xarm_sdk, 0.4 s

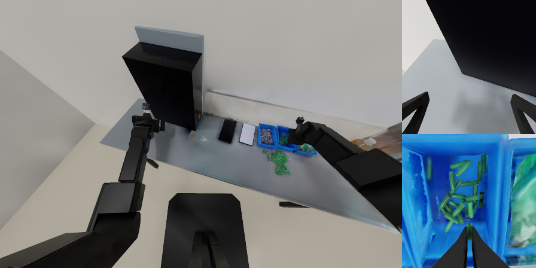R 527 -473 45, 13 -7 -99, -27 -96 3, 5. L 608 288 146, 84 13 -53, 4 -98 -18, 99. Base. Camera 219 27 655, 51 0 -86, 0 -100 0
right.set_servo_cartesian([526.5, -472.7, 45.2, 178.1, -8.3, -15.3])
right.set_gripper_position(41)
left.set_servo_cartesian([608.0, 288.1, 146.0, -161.3, -56.3, -13.2])
left.set_gripper_position(842)
base.move(0.0, 0.0, 0.0)

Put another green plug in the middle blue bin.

right.set_servo_cartesian([525.7, -476.0, 41.3, 177.9, -8.0, -15.6])
right.set_gripper_position(0)
left.set_gripper_position(841)
